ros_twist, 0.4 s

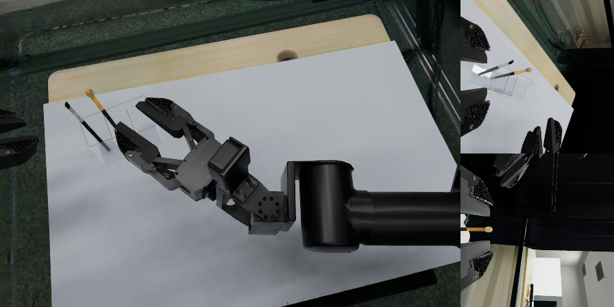R 486 114 193, 76 65 5, 65 -76 2, 34. L 510 288 176, 36 -76 -55, -86 -50 12, 34. Camera 169 34 718, 40 -9 -91, -22 -98 0

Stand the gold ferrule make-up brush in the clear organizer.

right_twist: {linear: {x: -0.003, y: 0.000, z: -0.001}, angular: {x: 0.00, y: 0.00, z: 0.00}}
right_gripper: {position: 0.035}
left_twist: {linear: {x: 0.000, y: 0.000, z: 0.000}, angular: {x: 0.00, y: 0.00, z: 0.00}}
left_gripper: {position: 0.034}
